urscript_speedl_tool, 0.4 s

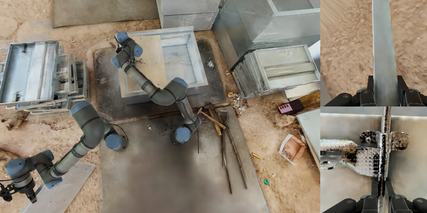R -168 1067 764, 14 99 8, -18 -6 98, 12. L -731 1050 -280, -7 71 -70, -79 39 47, 30. Camera 1374, 5 95 31, 100 -5 0

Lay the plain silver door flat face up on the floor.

speedl(in_tool([-0.006, 0.000, -0.020, 0.00, 0.04, 0.01]), a=5) # right
rq_move(255) # right
speedl(in_tool([0.002, 0.029, -0.001, 0.05, 0.00, 0.03]), a=5) # left
rq_move(255) # left
